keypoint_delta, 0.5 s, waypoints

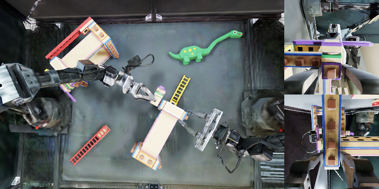R 110 689 -7, -87 7 49, -49 0 -87, 31. L 1 686 54, 90 1 -44, 2 -100 1, 30. Camera 862, -6 99 10, 100 6 0

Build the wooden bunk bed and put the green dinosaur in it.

R497500506489504478518504532 L508499486496530491497470492
